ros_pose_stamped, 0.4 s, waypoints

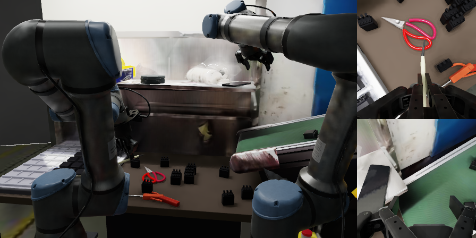R 560 -316 502, 59 -40 -70, -56 -83 0, 84. L 395 202 149, 26 -17 -95, -54 -84 0, 7. Camera -664 -136 572, 96 12 -23, 13 -99 0
right_pose: {position: {x: 0.5600, y: -0.3164, z: 0.5022}, orientation: {x: 0.881, y: -0.269, z: 0.372, w: 0.113}}
right_gripper: {position: 0.0842}
left_pose: {position: {x: 0.3945, y: 0.2018, z: 0.1492}, orientation: {x: 0.948, y: -0.276, z: 0.152, w: 0.043}}
left_gripper: {position: 0.0070}

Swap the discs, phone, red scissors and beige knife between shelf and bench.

right_pose: {position: {x: 0.5601, y: -0.3165, z: 0.5020}, orientation: {x: 0.881, y: -0.269, z: 0.371, w: 0.113}}
right_gripper: {position: 0.0838}
left_pose: {position: {x: 0.4475, y: 0.1557, z: 0.2860}, orientation: {x: 0.971, y: -0.178, z: 0.155, w: 0.027}}
left_gripper: {position: 0.0000}
